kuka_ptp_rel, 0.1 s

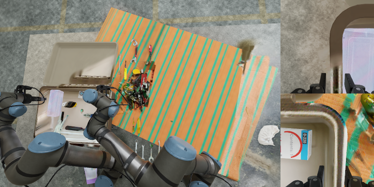R joints -32 -135 -61 -75 92 60, 519 307 102, -1 -1 -100, -4 -100 1, 33. L joints -31 -136 -61 -71 87 61, 536 877 97, 8 -1 -100, -4 -100 1, 33. Camera 461 -1 981, 13 8 -99, 1 -100 -8

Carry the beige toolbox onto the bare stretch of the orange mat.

R: PTP_REL {A1 0.03, A2 0.22, A3 -0.49, A4 0.68, A5 -0.10, A6 0.05}
R: GRIP(32.0)
L: PTP_REL {A1 -0.02, A2 0.02, A3 0.08, A4 -0.10, A5 0.00, A6 -0.02}
L: GRIP(32.0)
